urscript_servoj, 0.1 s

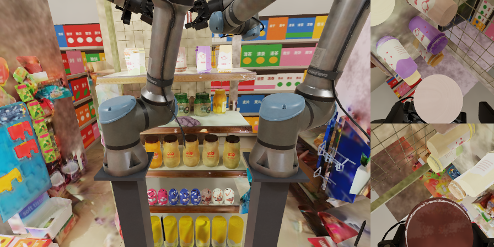R joints -60 -80 -118 1 135 114, 413 48 241, 24 94 -23, -61 -3 -79, 75. L joints -45 -69 -94 -149 31 1, 403 142 251, 40 -83 -38, 75 5 67, 88. Camera -565 2 112, 93 6 -36, 5 -100 -3
servoj([-1.0502, -1.3949, -2.0650, 0.0215, 2.3592, 1.9860]) # right
rq_move(38) # right
servoj([-0.7791, -1.1973, -1.6425, -2.6004, 0.5362, 0.0257]) # left
rq_move(0) # left

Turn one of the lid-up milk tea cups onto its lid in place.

rq_move(154) # right
servoj([-0.8178, -1.1794, -1.6782, -2.5313, 0.5077, -0.0337]) # left
rq_move(41) # left
